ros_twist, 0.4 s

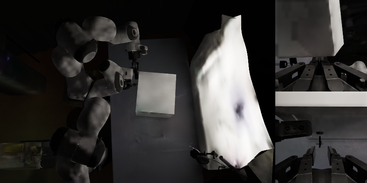R 307 240 175, 38 -4 -92, -11 -99 0, 25. L 347 269 216, 7 -95 -32, -16 -33 93, 1. Camera 345 -128 1499, 0 23 -97, 100 -4 0

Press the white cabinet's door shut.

right_twist: {linear: {x: 0.001, y: -0.001, z: -0.001}, angular: {x: 0.00, y: 0.00, z: 0.00}}
right_gripper: {position: 0.025}
left_twist: {linear: {x: 0.003, y: 0.001, z: -0.001}, angular: {x: 0.00, y: 0.00, z: 0.00}}
left_gripper: {position: 0.000}
